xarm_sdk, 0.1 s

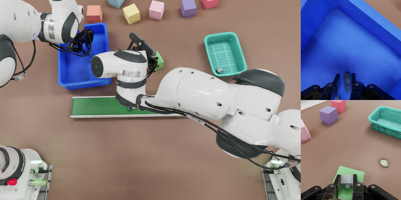R 455 6 83, 50 -51 -70, -72 -69 -1, 23. L 530 320 34, 0 0 -100, 70 -71 0, 22. Camera -86 0 1038, 34 2 -94, 0 -100 -2
right.set_servo_cartesian([455.2, 6.1, 83.3, -179.5, -45.4, -46.5])
right.set_gripper_position(228)
left.set_servo_cartesian([529.9, 320.2, 34.4, -179.9, -0.1, 44.8])
left.set_gripper_position(217)

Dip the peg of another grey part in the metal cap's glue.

right.set_servo_cartesian([454.5, 4.5, 85.1, -179.7, -45.0, -46.5])
right.set_gripper_position(0)
left.set_servo_cartesian([530.2, 320.1, 34.6, -179.9, -0.1, 44.7])
left.set_gripper_position(222)
